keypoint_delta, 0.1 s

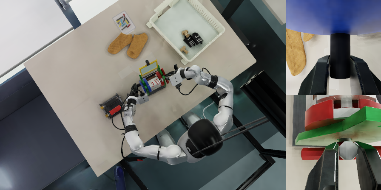R 126 1356 276, -72 70 -1, -42 -42 80, 13. L -44 1410 235, 17 47 87, 25 83 -50, 16. Camera 1474, 0 99 13, 100 0 0

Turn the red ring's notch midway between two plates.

R504504495488490520500499499 L502501499504496502506505497
